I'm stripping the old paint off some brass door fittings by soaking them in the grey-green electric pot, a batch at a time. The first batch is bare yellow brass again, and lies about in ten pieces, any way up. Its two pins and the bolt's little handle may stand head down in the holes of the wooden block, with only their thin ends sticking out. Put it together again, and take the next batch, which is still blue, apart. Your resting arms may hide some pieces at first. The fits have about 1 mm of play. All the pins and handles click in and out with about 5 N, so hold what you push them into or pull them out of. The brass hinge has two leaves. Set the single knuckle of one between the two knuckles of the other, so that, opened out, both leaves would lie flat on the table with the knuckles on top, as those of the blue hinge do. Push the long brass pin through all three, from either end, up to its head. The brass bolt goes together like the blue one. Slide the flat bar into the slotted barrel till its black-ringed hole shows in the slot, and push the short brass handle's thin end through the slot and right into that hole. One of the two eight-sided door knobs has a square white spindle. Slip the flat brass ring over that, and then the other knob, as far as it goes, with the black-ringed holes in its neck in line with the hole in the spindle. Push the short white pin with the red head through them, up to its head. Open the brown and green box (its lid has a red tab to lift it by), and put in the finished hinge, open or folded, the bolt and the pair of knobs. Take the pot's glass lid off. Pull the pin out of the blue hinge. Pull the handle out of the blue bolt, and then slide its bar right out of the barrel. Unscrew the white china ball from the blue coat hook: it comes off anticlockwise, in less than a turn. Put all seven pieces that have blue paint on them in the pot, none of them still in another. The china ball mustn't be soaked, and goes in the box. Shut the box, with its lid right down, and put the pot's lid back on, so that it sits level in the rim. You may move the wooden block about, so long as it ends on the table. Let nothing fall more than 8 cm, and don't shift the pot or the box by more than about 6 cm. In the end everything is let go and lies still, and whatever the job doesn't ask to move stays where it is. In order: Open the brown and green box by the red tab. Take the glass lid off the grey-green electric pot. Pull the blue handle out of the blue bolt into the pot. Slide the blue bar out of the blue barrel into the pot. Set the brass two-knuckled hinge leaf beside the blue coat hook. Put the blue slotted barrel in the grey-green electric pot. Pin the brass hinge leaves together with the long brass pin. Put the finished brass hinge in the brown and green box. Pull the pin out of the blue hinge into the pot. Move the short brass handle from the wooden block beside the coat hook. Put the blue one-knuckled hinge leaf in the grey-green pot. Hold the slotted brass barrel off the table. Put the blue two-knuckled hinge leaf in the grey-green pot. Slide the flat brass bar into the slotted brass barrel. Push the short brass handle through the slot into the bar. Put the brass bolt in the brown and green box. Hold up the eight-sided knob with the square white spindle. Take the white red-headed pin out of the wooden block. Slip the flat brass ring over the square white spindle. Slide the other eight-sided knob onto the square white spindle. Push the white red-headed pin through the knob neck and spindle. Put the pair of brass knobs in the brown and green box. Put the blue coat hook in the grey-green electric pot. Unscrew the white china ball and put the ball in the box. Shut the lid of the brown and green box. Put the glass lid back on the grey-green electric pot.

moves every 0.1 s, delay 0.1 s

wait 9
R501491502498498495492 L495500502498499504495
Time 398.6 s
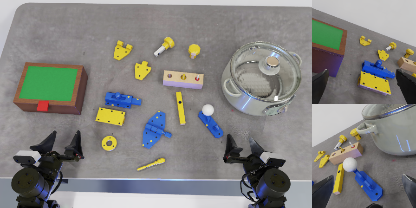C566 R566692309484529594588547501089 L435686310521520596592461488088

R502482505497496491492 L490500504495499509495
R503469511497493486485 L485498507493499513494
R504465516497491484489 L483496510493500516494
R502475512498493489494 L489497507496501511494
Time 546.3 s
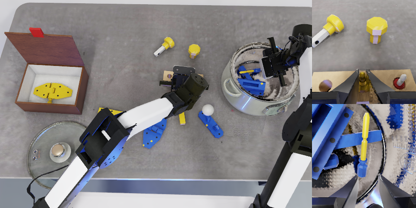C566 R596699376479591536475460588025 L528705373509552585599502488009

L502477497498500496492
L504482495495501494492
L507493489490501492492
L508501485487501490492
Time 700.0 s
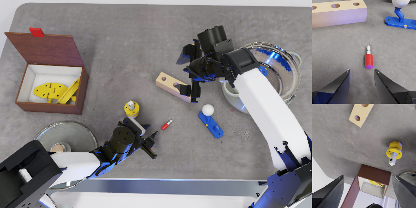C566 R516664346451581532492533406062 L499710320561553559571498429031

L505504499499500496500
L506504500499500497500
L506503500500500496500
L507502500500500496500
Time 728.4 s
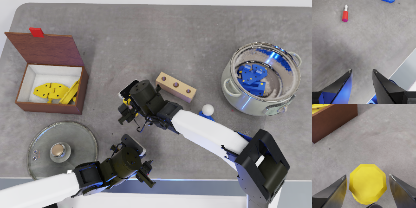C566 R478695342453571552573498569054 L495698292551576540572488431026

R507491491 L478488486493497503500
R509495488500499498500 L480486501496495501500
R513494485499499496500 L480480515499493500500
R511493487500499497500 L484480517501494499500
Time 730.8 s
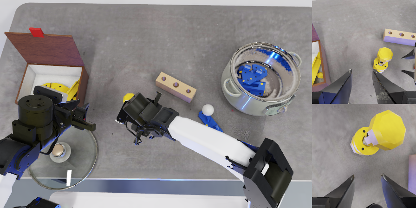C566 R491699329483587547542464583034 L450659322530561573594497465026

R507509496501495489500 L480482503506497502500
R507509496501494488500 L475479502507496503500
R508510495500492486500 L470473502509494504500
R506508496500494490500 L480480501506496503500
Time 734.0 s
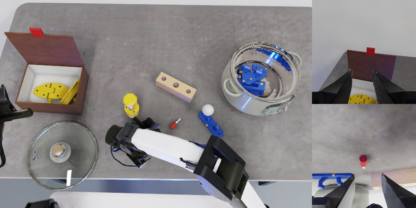C566 R508709320547572551431494572034 L413627316481522596598501520026

R509508502499498494500
R507506501499498495500
R506504499499499496500
R505503499499499497500
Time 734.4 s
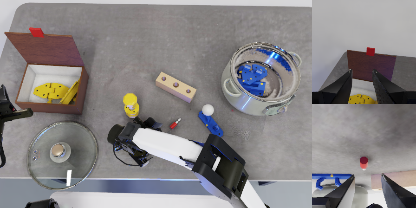C566 R509711321548571552429496571034 L413627316481522596598501520026

R505503498499499496500
R505503498499499496500
R505502498499499496500
R505502498498500497500
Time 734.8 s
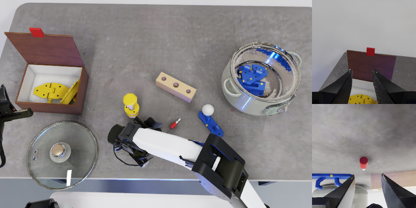C566 R509711322548571552429496571034 L413627316481522596598501520026

R503502498
R502501499
hold
hold
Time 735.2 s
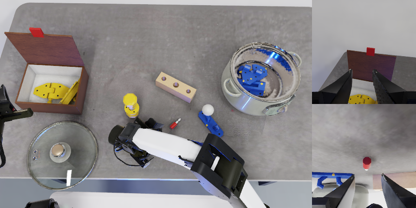C566 R511712321550570551429499570034 L413627316481522596598501520026

hold
R505507505499500499500
R508513509
R509515511498500499500
R506511509
R504509507
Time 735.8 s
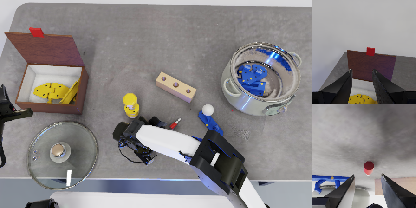C566 R514715324551570549430501571034 L413627316481522596598501520027

R503509505
R503508505
R502505503
R502504503
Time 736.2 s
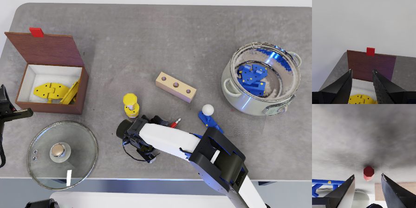C566 R516718326551571549429502571034 L413627316481522596598501520027

R502505504
R503505505
R503505505
R501503503
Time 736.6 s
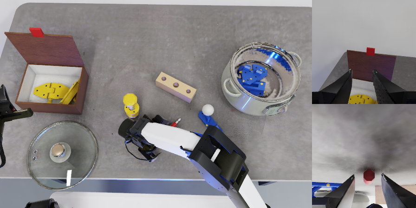C566 R517720327551571549429502571034 L413627316481522596598501520027

R500502501
R500502500500500500466
R500502500500500500466
R500502500500500500480
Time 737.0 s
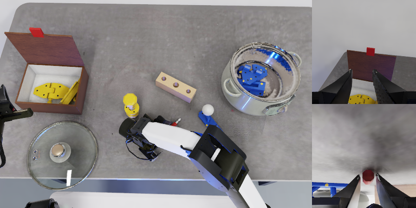C566 R517720328551570550429501571017 L413627316481522596598501520027

R499502499500500500487
R499502499500500500487
R499502499500500500487
hold
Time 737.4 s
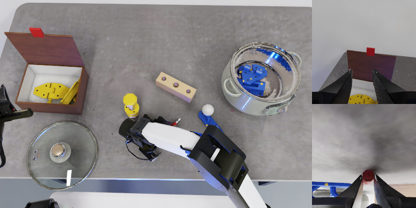C566 R517720328551570550429502570014 L413627316481522596598501520027

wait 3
R500494499 L505506512499504500508
R501486498 L511513523499508500508
R506478495 L517519529499511500515
R511469495 L521518528500512500511
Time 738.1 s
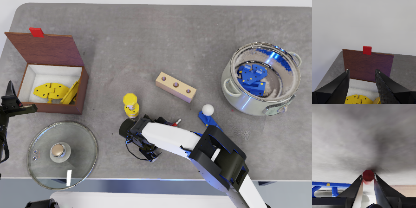C566 R517719326551571549429503571014 L415631321485524596599500515036

R513469495 L519515526501511501507
R518472491 L520516524501512501512
R522472488 L522519523500512501511
R524471488 L524520522500513501506
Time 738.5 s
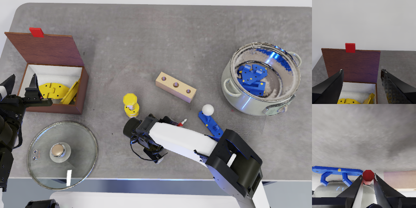C566 R522710323551571548429502571014 L422639331499525597600500501052

R521475489 L524521519501512501508
R520479490 L525522517501513500508
R519481491 L525522516501513500505
R512485495 L527522513501513501500
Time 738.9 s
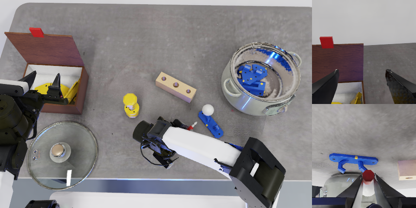C566 R529704319551571548429502571014 L429648337511526596599500488061

R505490499 L528523510501513501500
R502493502 L527524509501513501500
R502493502 L527525506501513500500
R502493502 L529525503502514500500
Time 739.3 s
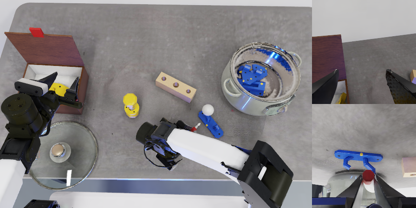C566 R531702317551571548429502571014 L439658341526527593596500473062

R502493502 L528524501502514500500
R502493502 L528524498502514500500
R501495501 L528524494502513500500
R501497501 L528524493501513500500
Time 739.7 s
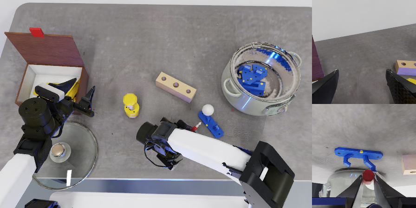C566 R532701317551570549429502571014 L450670341542527586590499456062

L527523490501514500500
L527523487502514500500
L526523485502514500500
L524520486502512500500
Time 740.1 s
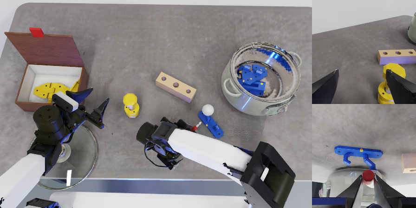C566 R532701317551570550429502570014 L459681337556527578582499442062

L521515489502511500500
L518512491501509500500
L514510492501507500500
L510508494501505500500
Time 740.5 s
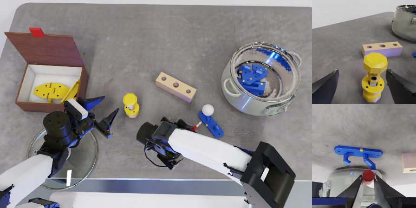C566 R532700317551570550429502571014 L466687333565526571574499433062

L509506498501504500500
L509505500501503500500
L509505501501503501500
L508503502
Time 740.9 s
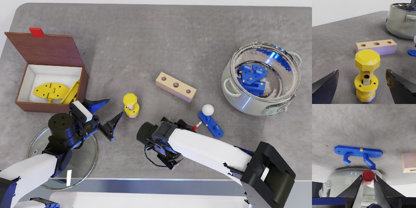C566 R532700317551570550429502571014 L470689332568526569571499430062

L507503502500502500500
L507503503
L506503502
L503501502
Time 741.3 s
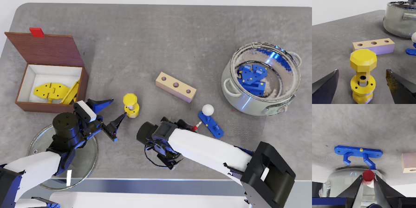C566 R532700317551570550429502571014 L472691332569526567570499429062

hold
hold
hold
L507503507
L513505512501501500500
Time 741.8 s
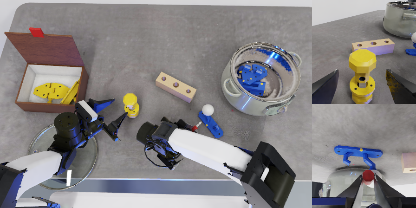C566 R532700317551570550429501571014 L473691333569526567570500428062

L514504513
L510502510
L508502508
L507503507
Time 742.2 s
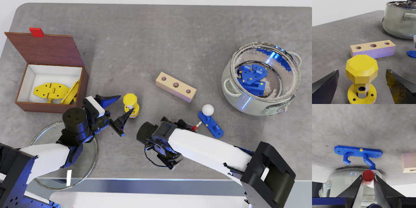C566 R532700317551570550429501571014 L478693337570525567569500427062

L507502507
L504501504
L504502503
L505503504
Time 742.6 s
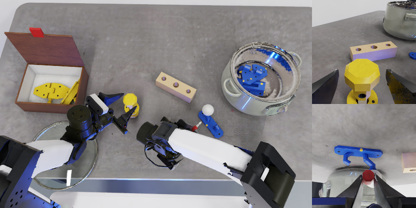C566 R532700317551570550429501571014 L480693339570525567569500427062

L506503505
L505502505
L503501503
hold
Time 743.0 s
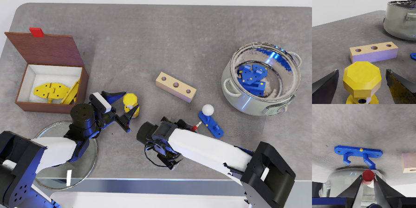C566 R532700317551570550429501571014 L481694340570525567569500427062

L500501500500500500460
L500502499499500500460
L500502499499500500460
L500502499499500500460
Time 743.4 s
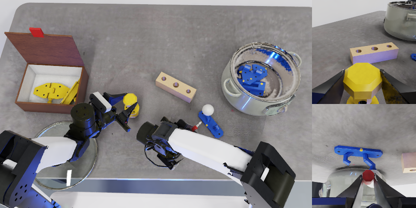C566 R532700317551570550429501571014 L481694341570525567569500428044

L500502499500500500460
L500502499500500501460
hold
hold
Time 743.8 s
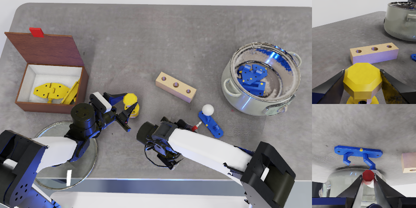C566 R532700317551570550429501571014 L482694341570524567569500428044

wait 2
R498502500499504504490
R496504501499507508490
R493506501499512512490
R491507500500515514490
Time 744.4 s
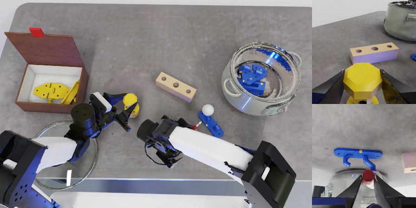C566 R531701318550573547433498574014 L482694341570525567569500428044

R490508500499517515490
R490508500499517515490
R489507500499517515490
R488507500499518515490
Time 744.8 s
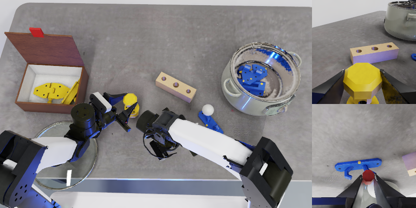C566 R528703319545581538450487586014 L482694341570525567569501428044

R488506500498518515490
R488506500498519515490
R487505501498519515490
R487505501497519515490
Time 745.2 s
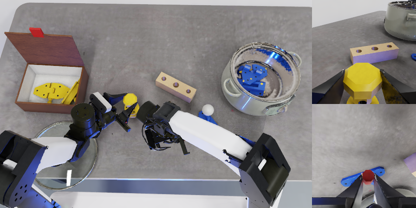C566 R524704320537588529473480594014 L482694341570525567569501428044

R487504501497519514490
R486503501497519514490
R485502502497519514490
R485502502497519514490
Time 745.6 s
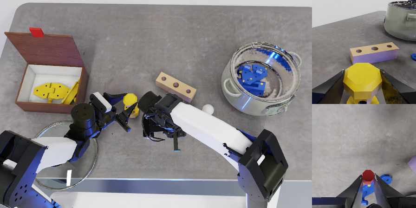C566 R520704322527594520498479598014 L482694341570525567569501428044

R485501503496519513490
R485500503496519513490
R485499503496520513490
R484499503495520514490
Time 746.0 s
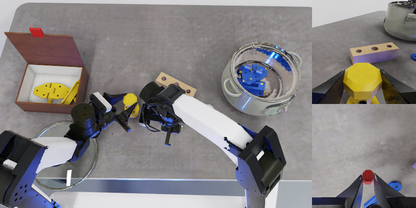C566 R516704323516598512524484596014 L482694341570525567569501428044

R484498504495520514490
R484498505494519513490
R483497506494519513490
R484496506494519513490
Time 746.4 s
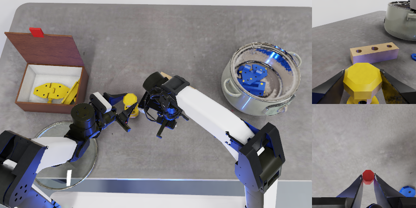C566 R512703325504600506545493589014 L482694341570525567569501428044

R484496506493519512490
R483497507493519512490
R483501507492519512490
R483503508492519513490
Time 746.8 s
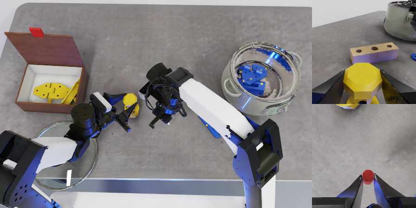C566 R508701328489599499566508574014 L482694341570525567569501428044

R483504510492519513490
R483505512492519513490
R483505513492519512490
R483504513491518512490
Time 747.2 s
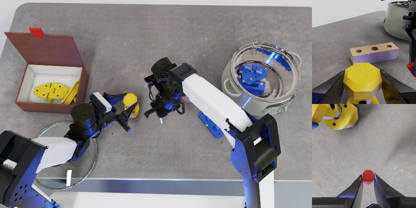C566 R504703331475597493580524555014 L482694341570525567569501428044

R483503513491518513490
R484503513490518513490
R485503514490517513490
R486503514489517512490
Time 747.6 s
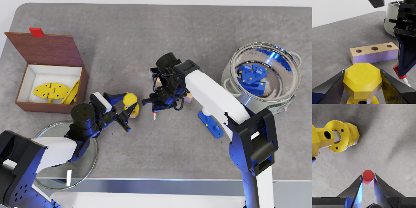C566 R500704336460591490585541533014 L482694341570525567569501428044

R487500515489516512490
R487499515489516513490
R488499515488516513490
R489499515488515513490
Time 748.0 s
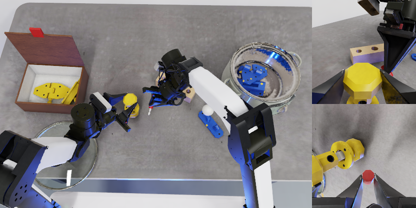C566 R497705341446583488583555509014 L482694341570525567569501428044

R491500515486514512490
R491498516486514513490
R492497516486514513490
R493496516486513513490
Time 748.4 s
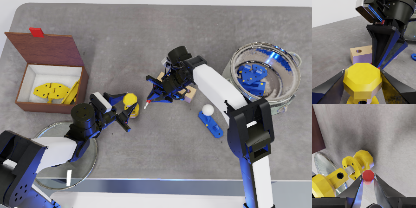C566 R495705346433573487574566484014 L482694341570525567569501428044

R495496515485512512490
R496496514486511512490
R496496510490507509490
R495497507491506508490
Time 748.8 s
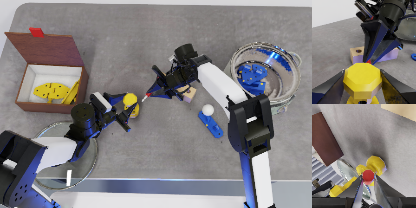C566 R494704350423562487562569463014 L482694341570525567569501428044

R494498505490506508490
R492498502492505507490
R492501498495502505490
R491501495497501503490
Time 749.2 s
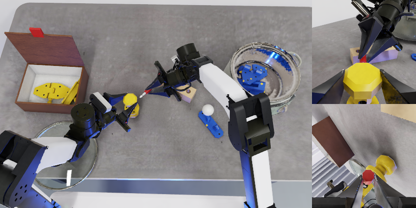C566 R493703352417554487552570451014 L482694341570525567569501428044

R491500494498500503490
R493498496499500503490
R496497499
R497498500
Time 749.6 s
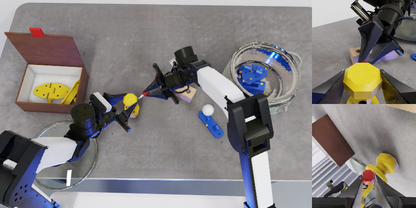C566 R491703351416552487551569448014 L482694341570525567569501428044

R498498500
R498498500
R498498499
hold
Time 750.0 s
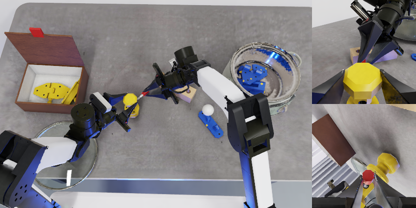C566 R491703351415551487550570449014 L482694341570525567569501428044

hold
hold
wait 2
R496500496
R494500494
